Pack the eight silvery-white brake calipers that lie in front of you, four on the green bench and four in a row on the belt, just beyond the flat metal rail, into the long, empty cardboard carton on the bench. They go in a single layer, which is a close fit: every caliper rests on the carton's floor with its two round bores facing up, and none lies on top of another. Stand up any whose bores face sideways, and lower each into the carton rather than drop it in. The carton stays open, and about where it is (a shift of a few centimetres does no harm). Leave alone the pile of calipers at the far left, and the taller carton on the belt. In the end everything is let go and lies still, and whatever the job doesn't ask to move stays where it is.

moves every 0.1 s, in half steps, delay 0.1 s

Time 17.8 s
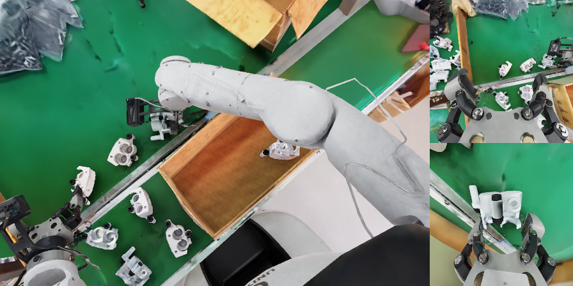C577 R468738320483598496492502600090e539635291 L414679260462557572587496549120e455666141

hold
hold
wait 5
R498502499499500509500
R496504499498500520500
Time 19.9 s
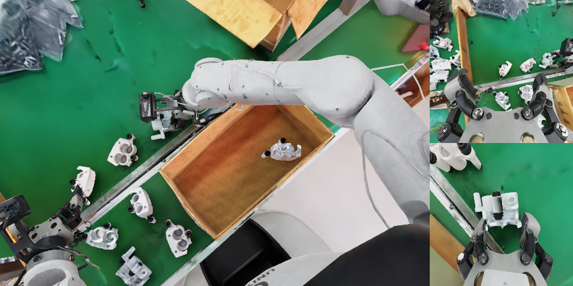C577 R465737321448585493490502599073e555634301 L414679260462557572587496549120e455666141

R510514492
R510514492
R509514494
R509514494
R510514492
R510514492
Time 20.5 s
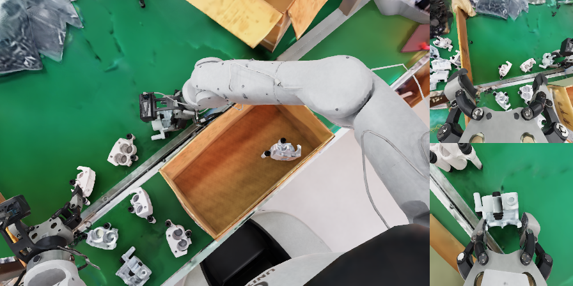C577 R465737321448585493489502599073e555634301 L414679260462557572587496549120e455666141

R509496494
R509478494
R505462496
R498454499
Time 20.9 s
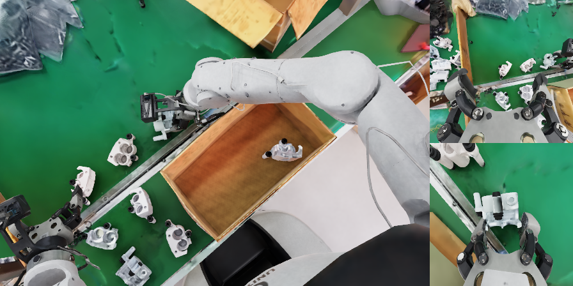C577 R467735320450586493489502599073e556632302 L414679260462557572587496549120e455666141

R496470499
R494486498
R497496498
R497496498
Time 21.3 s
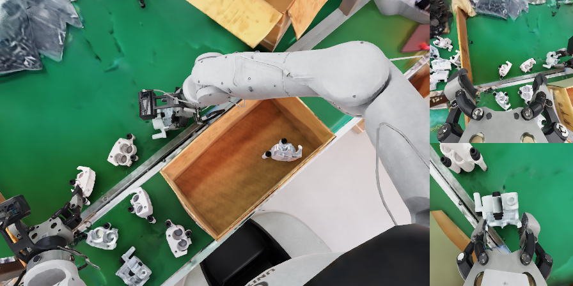C577 R467731320450586493489502599073e559629304 L414679260462557572587496549120e455666141

R497496498
R497498498
R497498498
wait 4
R500476500
R500452500
R514412505500490490490
R530384509499480480490
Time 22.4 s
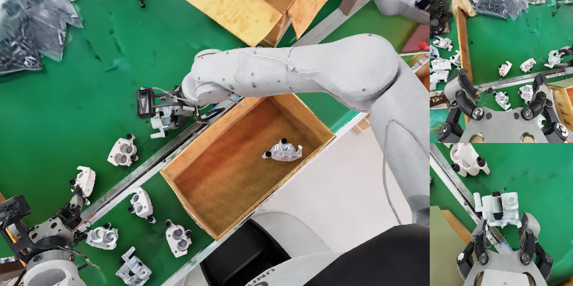C577 R468724319452587491487503599073e560624305 L414679260462557572587496549120e455666141

R550366520504472466490
R568368520505464455490e498428503
R587380518511460445490e485436494
R595390517518462439490
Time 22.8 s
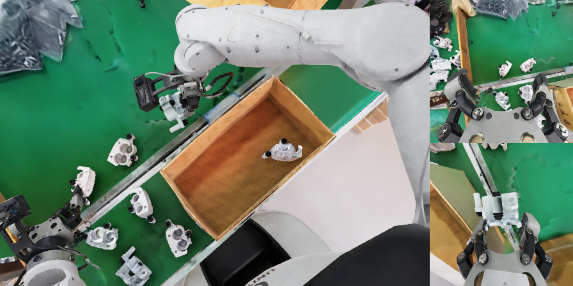C577 R482700321483597484466510594073e561609307 L414679260462557572587496549120e455666141

R612416509533460435490
R630438505544458433490
R644462495550458438490
R644474495557456445490e502422480
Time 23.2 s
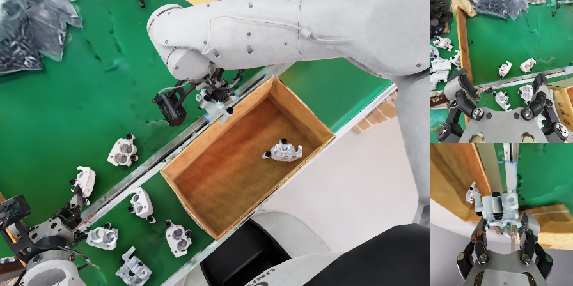C577 R506684322531594510446509583073e558595304 L414679260462557572587496549120e455666141

R645482493556458451490e488420468
R642482495555460455490
R608488499541470465490
R576496496528480473490e449476465
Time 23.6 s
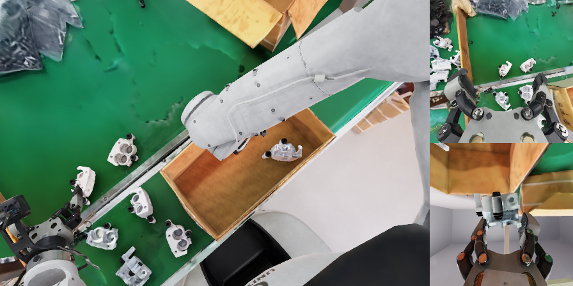C577 R534681320549569554426500567073e556582299 L414679260462557572587496549120e455666141

R537496503516490487490e464486475
R514496505506496495490
R503496507
R502498504
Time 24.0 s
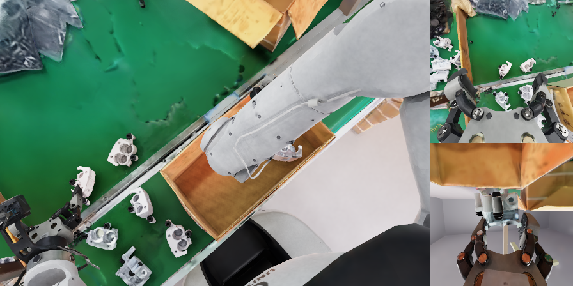C577 R540681319550559563422500562073e550579296 L414679260462557572587496549120e455666141

R502498504
R504498505
R502498504
hold
hold
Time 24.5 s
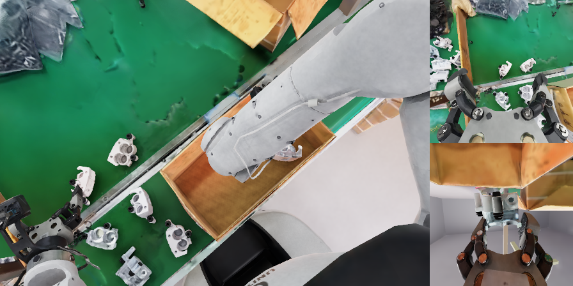C577 R540681320550559563422500562073e550580296 L414679260462557572587496549120e455666141

hold
R501524503
R502548504
R508584503e451550493
R511608505e440568488
R511596505
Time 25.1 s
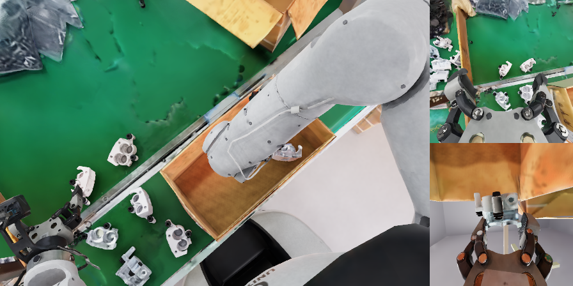C577 R541693321550559563422499562073e545587295 L414679260462557572587496549120e455666141

R509580501
R504570498
R502566497e458546476
R502564497e457542471
